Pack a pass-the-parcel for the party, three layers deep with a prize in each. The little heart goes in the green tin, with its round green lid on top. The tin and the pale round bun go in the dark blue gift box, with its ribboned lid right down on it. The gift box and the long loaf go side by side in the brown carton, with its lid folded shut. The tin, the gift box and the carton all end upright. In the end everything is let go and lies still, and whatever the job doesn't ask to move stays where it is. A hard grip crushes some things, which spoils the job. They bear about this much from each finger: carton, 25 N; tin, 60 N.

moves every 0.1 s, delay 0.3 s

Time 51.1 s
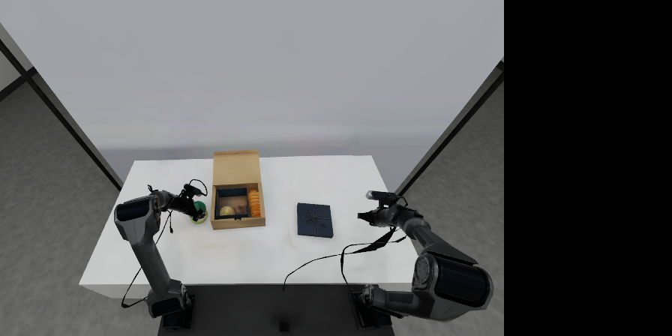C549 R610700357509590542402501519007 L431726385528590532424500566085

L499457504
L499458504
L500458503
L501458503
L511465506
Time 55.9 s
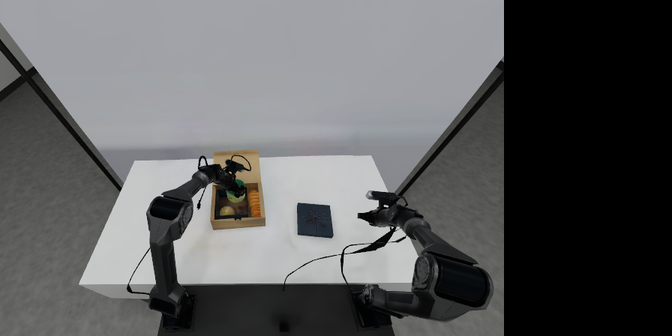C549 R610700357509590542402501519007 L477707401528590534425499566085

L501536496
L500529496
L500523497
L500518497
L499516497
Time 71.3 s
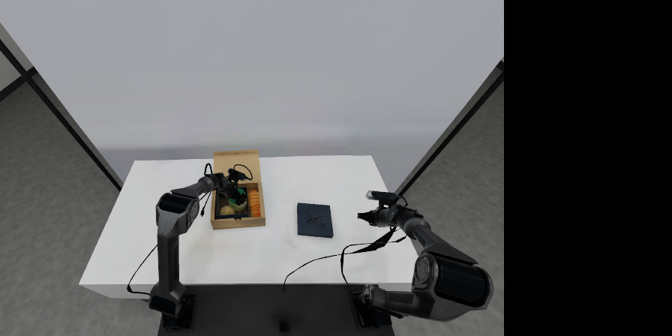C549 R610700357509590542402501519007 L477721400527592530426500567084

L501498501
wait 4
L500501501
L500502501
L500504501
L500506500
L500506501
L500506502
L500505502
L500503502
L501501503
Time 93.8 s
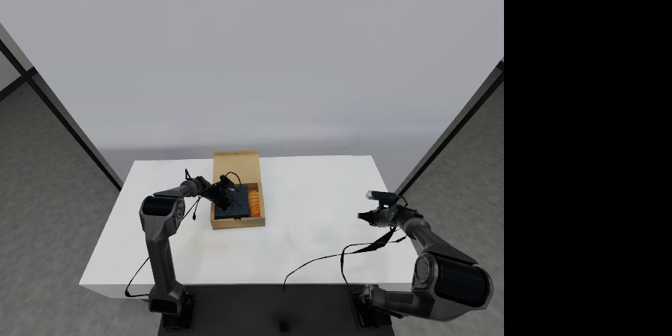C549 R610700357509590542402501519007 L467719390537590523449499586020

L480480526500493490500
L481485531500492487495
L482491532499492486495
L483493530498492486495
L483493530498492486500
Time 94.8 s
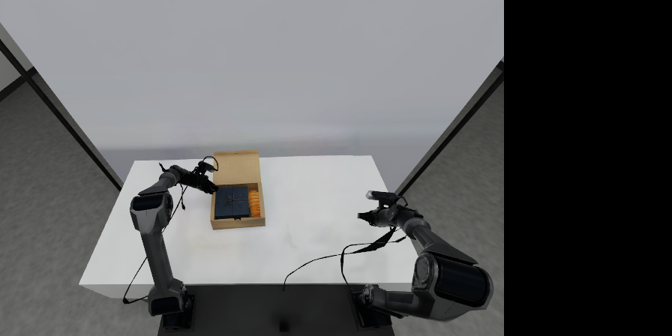C549 R610700357509590542402501519007 L452712408555578529434519573014

L483491530498491485500
L484492530498491485500
L485494530498491484500
L487500530498491483500
L490505529498490483500
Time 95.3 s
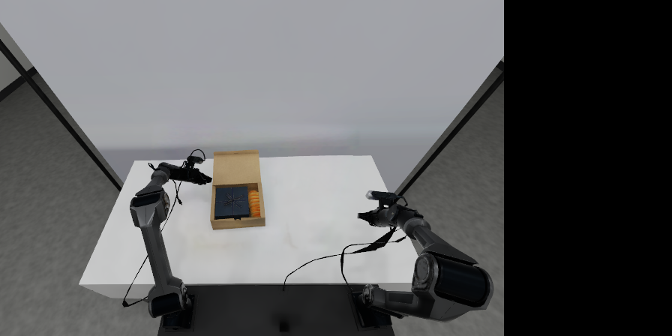C549 R610700357509590542402501519007 L444712420564568536430533563009

L495511526498491483500
L498515524498491484500
L501518522498491484500
L503519520499492485500
L505518521499492485500
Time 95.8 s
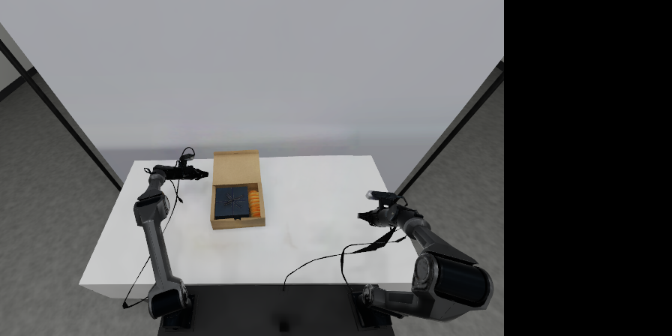C549 R610700357509590542402501519007 L439718432571555544430550551009

L505518521500491486500
L513512519500492488500
L522507516500494491500
L531497513502497495500
L537489510503500497500
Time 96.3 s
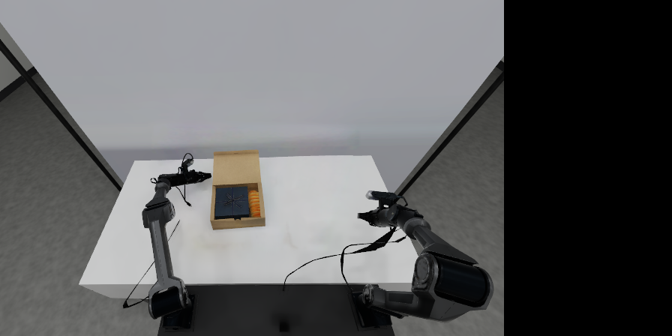C549 R610700357509590542402501519007 L440729438574542552435565540009

L528476509505501499500
L517465509508502500500
L506455508511502501500
L501450507512503502500
L502451501512503503500
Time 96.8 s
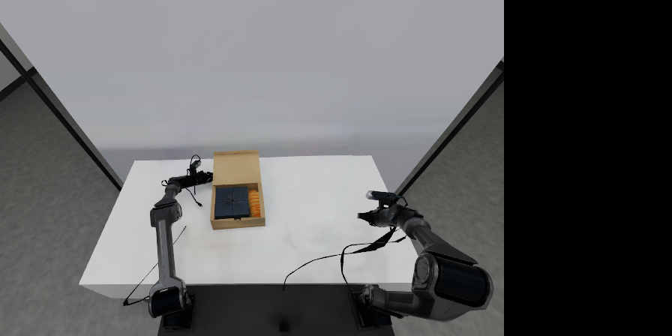C549 R610700357509590542402501519007 L451729441575539553437568539009

L503452497512504503500
L504453493511504503500
L504453491511504503500
L504454486510505504500
L505454484510505504500
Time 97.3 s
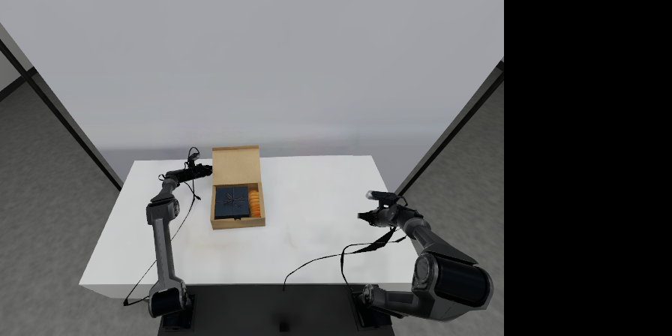C549 R610700357509590542402501519007 L450715442575535556436559548008

L505457480508505504500
L506459477507505505500
L506463474506505505500
L506466472505505506500
L506472469504505507500
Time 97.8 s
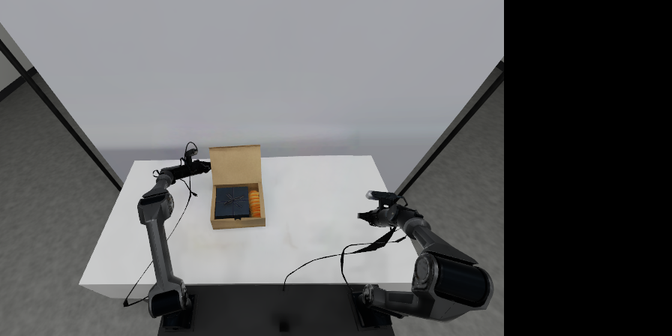C549 R610700357509590542402501519007 L450702435574536557434551555008

L506476468503506507500
L505482466502505508500
L505485465502505508500
L504490465501505509500
L503494465501505509500
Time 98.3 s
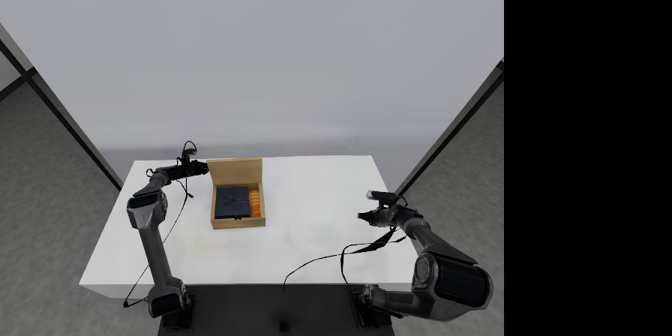C549 R610700357509590542402501519007 L452693423574540554433544559008

L504497465500505509500
L505499464500505508500
L505503465499505508500
L506507466499505508500
L506511468498505509500
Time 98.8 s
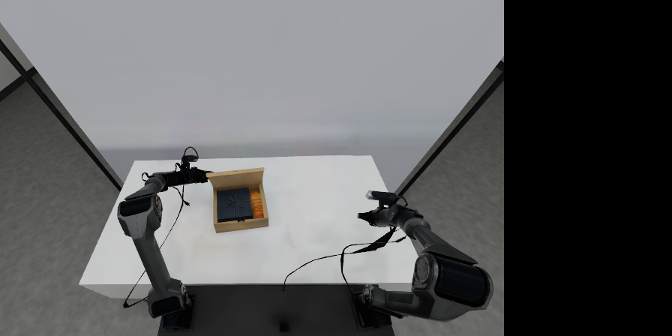C549 R610700357509590542402501519007 L452693409571549550430537561008

L506514469497505510500
L507517471497505511500
L507518473497506512500
L507521475497506513500
L507522478496506513500
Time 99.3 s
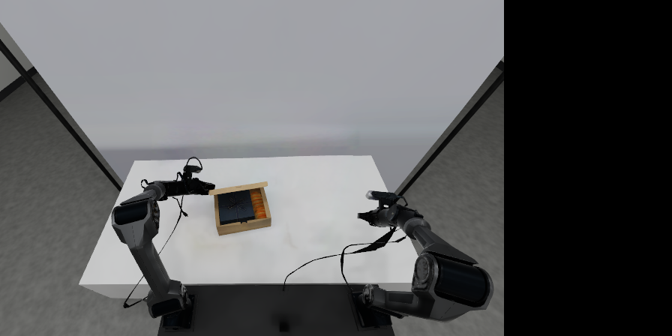C549 R610700357509590542402501519007 L453699396567560544429533562008

L505514486498504509500
L505513489498504509500
L504512490498504508500
L504511491498503508500
L504510493497503507500
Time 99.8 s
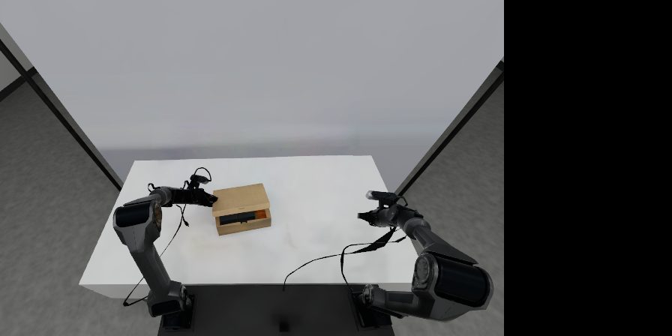C549 R610700357509590542402501519007 L455708388560571537428527564008

L504509495497502506500
L503508496498502505500
L503508497498502504500
L503509497498502504500
L503508497498502503500
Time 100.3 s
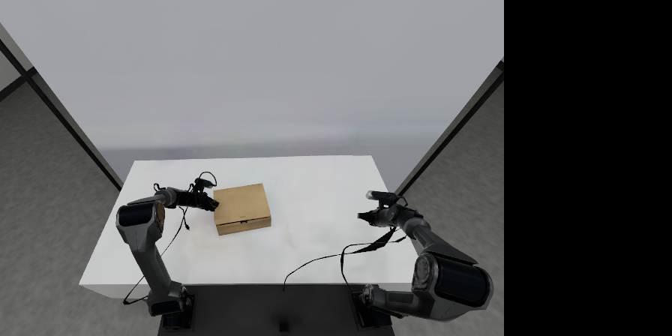C549 R610700357509590542402501519007 L456713385554577533428523565008

L503509497498502503500
L503509497498502503500
L503507497498501502500
L503504498
L502502498
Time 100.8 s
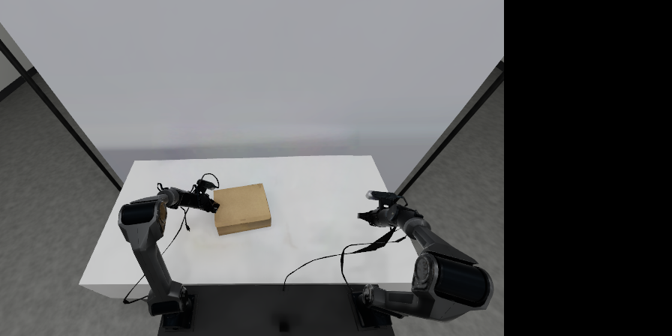C549 R610700357509590542402501519007 L456716384551580531428521566008

L502501499
L502501499
L502501499
L502501499
hold
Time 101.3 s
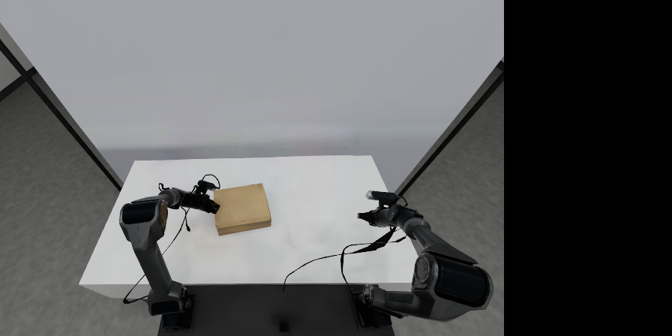C549 R610700357509590542402501519007 L457717384551581530427521565008

hold
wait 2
L498491499
L497482497
L502478490500498504500
L507475484500496507500
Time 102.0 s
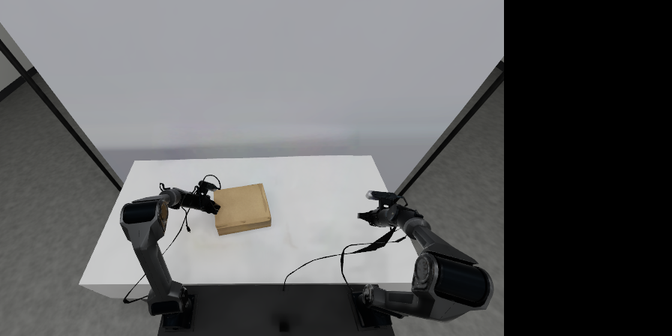C549 R610700357509590542402501519007 L457717383551581529428522566008

L514483478499494510500
L518492475498493512500
L519496474499492513500
L519497475499491514500
L519496476500491514500
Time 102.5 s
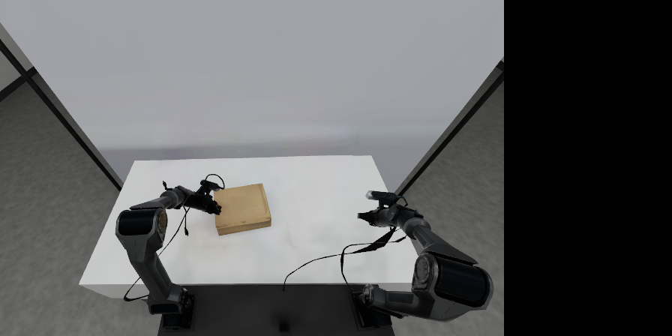C549 R610700357509590542402501519007 L461711376541587528424516562008

L518497477500491514500
L518496477500491513500
L518496477500491513500
L518498477500491513500
L518501475500490513500
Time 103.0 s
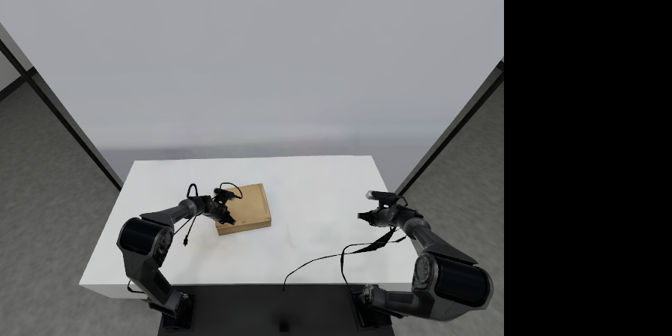C549 R610700357509590542402501519007 L471711364517595528415500553008

L516509482504491513500
L514517489507491512500
L510525499509493510500
L505530504510495508500
L502532506511496507500
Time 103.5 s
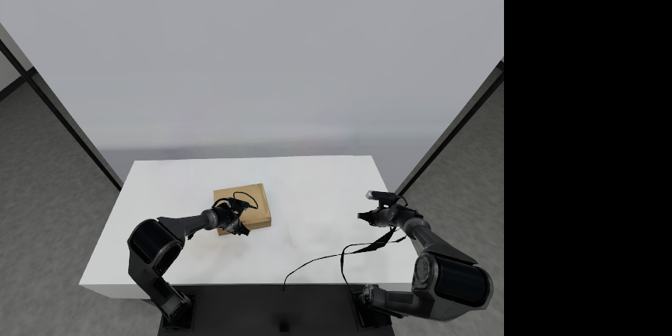C549 R610700357509590542402501519007 L478714356498595530412484545008

L502534506511497505500
L504533506511498504500
L504532506510498504500
L502523508507498503500
L498514511505498503500
